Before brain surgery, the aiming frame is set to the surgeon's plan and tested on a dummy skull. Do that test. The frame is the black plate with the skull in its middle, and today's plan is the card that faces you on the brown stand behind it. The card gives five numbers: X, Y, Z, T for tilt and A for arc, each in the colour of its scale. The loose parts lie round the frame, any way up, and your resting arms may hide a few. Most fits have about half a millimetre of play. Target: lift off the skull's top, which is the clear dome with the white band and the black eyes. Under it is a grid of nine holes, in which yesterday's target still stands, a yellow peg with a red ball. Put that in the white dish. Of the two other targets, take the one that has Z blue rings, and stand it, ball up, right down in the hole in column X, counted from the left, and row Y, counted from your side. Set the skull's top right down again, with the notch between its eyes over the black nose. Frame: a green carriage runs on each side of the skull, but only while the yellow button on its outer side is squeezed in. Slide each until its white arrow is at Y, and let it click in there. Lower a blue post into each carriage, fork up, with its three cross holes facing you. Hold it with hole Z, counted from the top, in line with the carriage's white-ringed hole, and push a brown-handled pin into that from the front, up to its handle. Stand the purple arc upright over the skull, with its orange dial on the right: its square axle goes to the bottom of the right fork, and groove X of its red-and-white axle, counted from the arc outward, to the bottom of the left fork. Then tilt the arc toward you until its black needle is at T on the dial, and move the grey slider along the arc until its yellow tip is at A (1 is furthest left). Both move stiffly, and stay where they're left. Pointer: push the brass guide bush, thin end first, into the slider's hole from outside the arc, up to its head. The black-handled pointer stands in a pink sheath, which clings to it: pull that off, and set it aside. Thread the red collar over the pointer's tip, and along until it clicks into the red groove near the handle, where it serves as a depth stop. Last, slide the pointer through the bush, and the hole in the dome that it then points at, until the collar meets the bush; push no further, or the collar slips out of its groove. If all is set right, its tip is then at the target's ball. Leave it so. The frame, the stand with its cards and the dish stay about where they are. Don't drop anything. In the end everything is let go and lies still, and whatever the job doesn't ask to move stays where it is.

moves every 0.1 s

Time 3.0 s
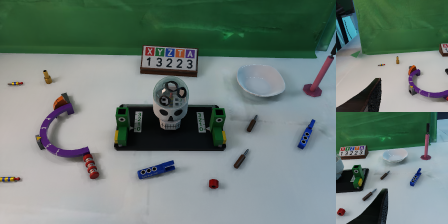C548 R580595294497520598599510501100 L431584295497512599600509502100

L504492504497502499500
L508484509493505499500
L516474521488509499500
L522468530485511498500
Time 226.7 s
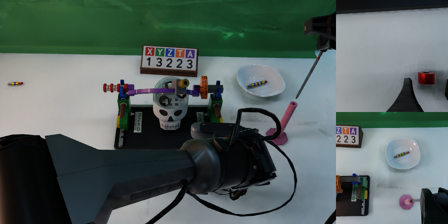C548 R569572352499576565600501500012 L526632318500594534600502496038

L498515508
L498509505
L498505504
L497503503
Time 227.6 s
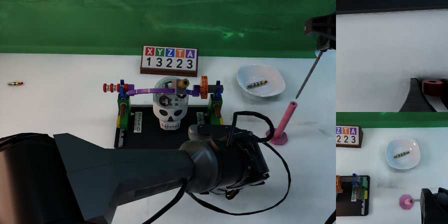C548 R569572352499576565600501500012 L526635320500594534600501496022

L500500500499500500484
L500500499499500500491
L500500499499500500491
L500500499499500500491
L500495499
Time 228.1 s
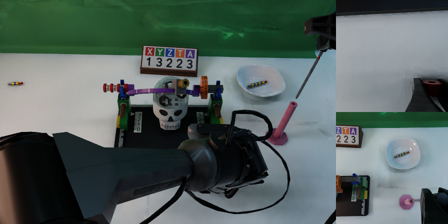C548 R569572352499576565600501500012 L526635320500594534600501496018

L500489499
L501482499
L501475500
L501477502
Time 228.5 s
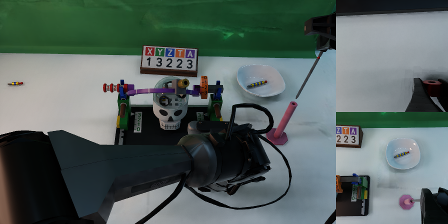C548 R569572352499576565600501500012 L526633320500595532600502496018

L501483502
L501490502
L502492501
L502492501
L502492501
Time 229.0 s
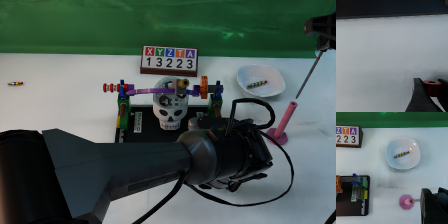C548 R569572352499576565600501500012 L526631320500595532600501496018

L501493501
L501495501
L501497501
hold
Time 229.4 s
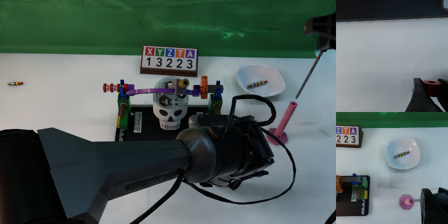C548 R569572352499576565600501500012 L526629320501594533600501497018

hold
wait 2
R487498501501497504490 L495493504503506500490
R473495502503494509490 L491485509505512501490
R460491502505492513490 L482479516508516501490
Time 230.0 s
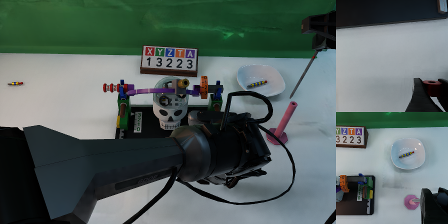C548 R567572352496576565600505501012 L525627320501594534600502492018

R454488503506490515490 L477477521510517501490
R460489502506492512490 L479482519509514501490
R464489500506493511490 L477485519508513501490
R465488499505493512490 L472486520509513502490
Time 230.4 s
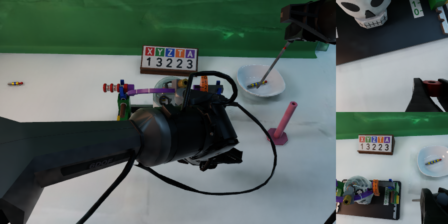C548 R554569353480570568598519510012 L517619327507590542597504477018

R464488498505493513490 L468485521509513502490
R473492497504495509490 L478490516507509501490
R474491497504495509490 L477492515507508501490
R473490496504495510490 L472493515508508501490
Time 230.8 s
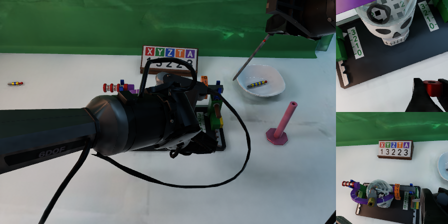C548 R544565353467564570594530517012 L507615333511587549594508466018

R468488495504494513490 L466492517509509501490
R475491495504496510490 L474494514507507500490
R476491495503497510490 L474495512507507500490
R475490494503497511490 L470495512508507500490
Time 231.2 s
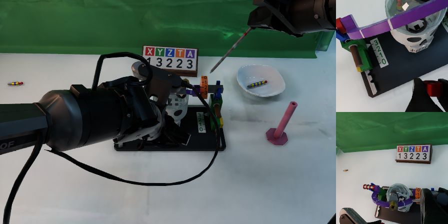C548 R536562353457557570589541522012 L497612338514583555591511460018

R472488493504496513490 L464494513509508500490
R478491494503497510490 L473496510507506500490
R479492494502498511490 L473496509508507500490
R477492492502498512490 L470496509510509499490
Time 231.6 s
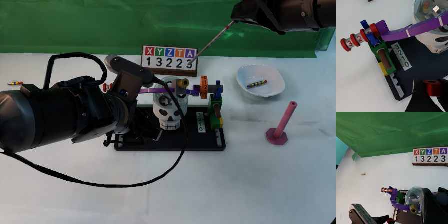C548 R528559351448549570582551525012 L485610342517578561588515456018

R474492491502498514490 L465495510512510499490
R472497488500500517490 L467492510515513499490
R472503487497502520490 L472489509517515498490
R481504490497502514490 L483486508518517497490
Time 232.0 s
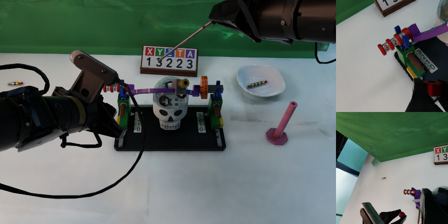C548 R519558348440539569571566524012 L473607346526567570583521448018

R491502494499501507490 L493484507518519497490
R497499496 L503482507518519497490
R499500497 L510481506517519497490
R500501497 L516480506517519498490
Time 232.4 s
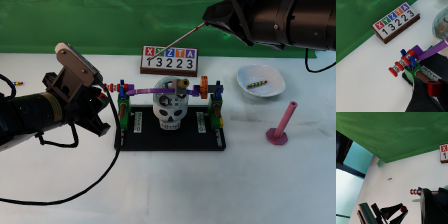C548 R518558348439537570568569524012 L473600349542551575572531438018

R500501497 L519481506516519498490
R500500498 L522482506516519498490
L524482506515520498490
L526481506516520498490
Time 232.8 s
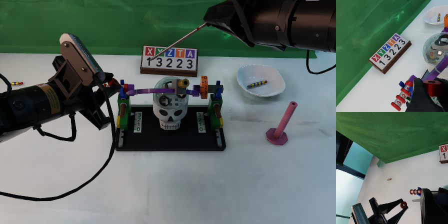C548 R518558347439537570568569524012 L479593351558537572559543431018

L527482504515519498490
L519489502510513498490
L518491501509512498490
L517493501508511498490
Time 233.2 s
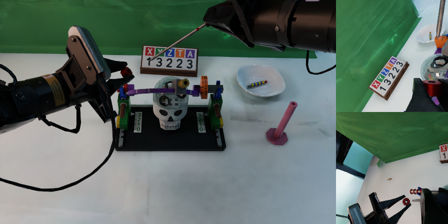C548 R518558347439537570568569524012 L485587352569527567548552429018

L518493501508511498490
L513495501506508498490
L511496500503506498490
L510497499501504498490
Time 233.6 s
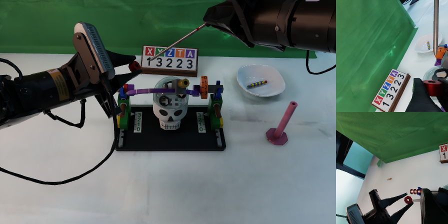C548 R518558347439537570568569524012 L489584352574521563543557430018

L510498498500503499490
L510498498499503498490
L511498497499503498490
L511498498499502498490
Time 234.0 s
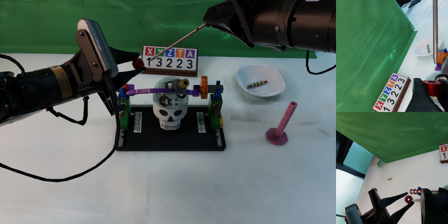C548 R518558347439537570568569524012 L491583352576520562542558430018

L509499498
L506500499
L504500500
L503500500
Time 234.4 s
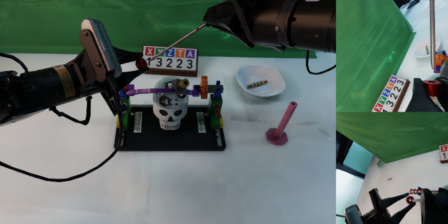C548 R518558347439537570568569524012 L492583352576520562541558430018

L503500499
L503501499
L502501500
hold
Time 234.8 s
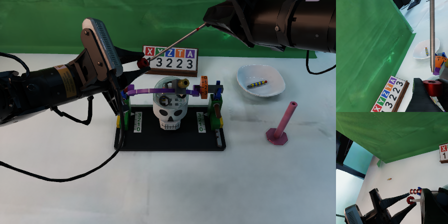C548 R518558347439537570568569524012 L493582352576520561542557429018

hold
hold
L503500500500501500505
L505498499
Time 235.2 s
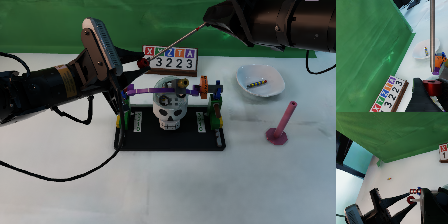C548 R518558347439537570568569524012 L493582352577520561542557429018

L505496499
L505496499
L502497500
hold
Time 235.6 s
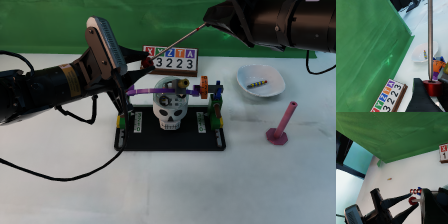C548 R518558347439537570568569524012 L495582351577519560541556429018

hold
hold
hold
L499499500
hold
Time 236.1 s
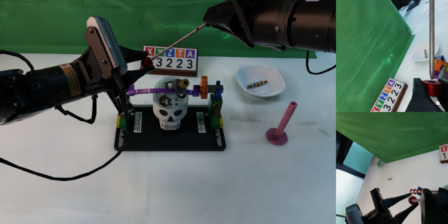C548 R518558347439537570568569524012 L495582352577520561542556429018

hold
hold
L499498499
hold
hold
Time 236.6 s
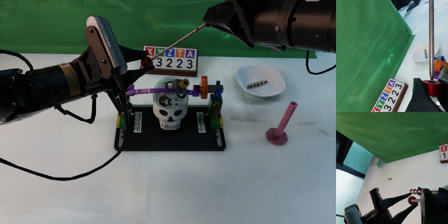C548 R518558347439537570568569524012 L495581351577520561541557429018

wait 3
L500500500
L501499500
L502498500
L503498500
L504497500
L505497499
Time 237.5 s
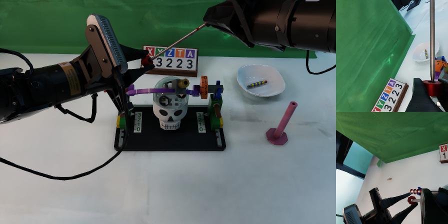C548 R518558347439537570568569524012 L495581351577520561541557429018

L505496499
L505496499
L504496499
L504497499
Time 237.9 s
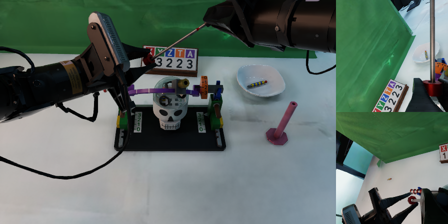C548 R518558347439537570568569524012 L495580351577520561542557429018

L504498499
L504498500
L503498500
L502499500
L502499500
L502499500
L502499500
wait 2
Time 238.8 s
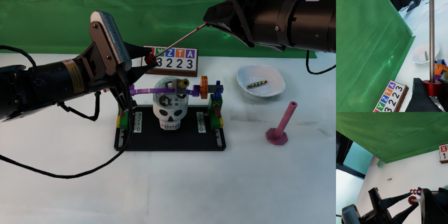C548 R518558347439537570568569524012 L496580351577520561541557429019

L506495499
L511490498
L515486497
L516484496
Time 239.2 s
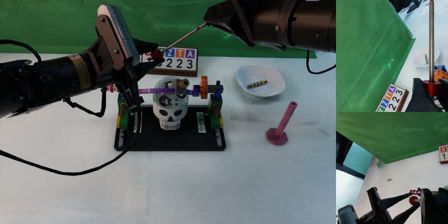C548 R518558348439536570569569524012 L500576351577520561542557429019

L516485496
L516485497
L516485497
L516485497500500501500
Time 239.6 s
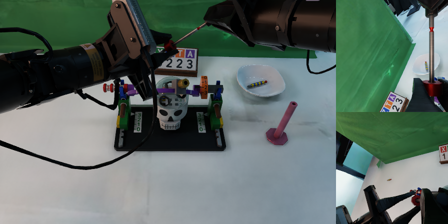C548 R518558348439536570569569524012 L505571350577520561541557429019

L516486497
L515486497
L515486497
L515486497
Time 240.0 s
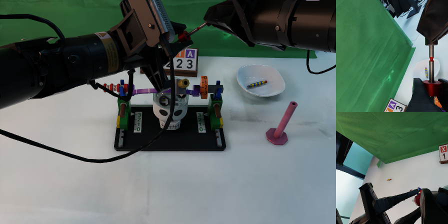C548 R518558347439537570569569524012 L511566349577520561541557429019

L515486498499499501500
L515486498
L509492499
L504497500
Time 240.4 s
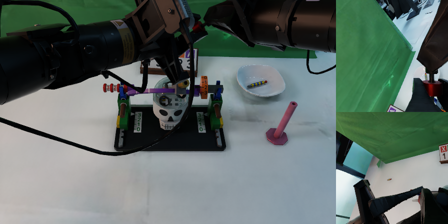C548 R518558347439537570569569524012 L515561348576521561541557429019

hold
hold
hold
L499501501500500501514
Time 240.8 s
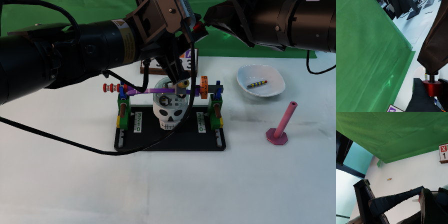C548 R518558347439537570569569524012 L515561348576521561541557429019

L499501501500500501511
L499501501500500501505
hold
hold
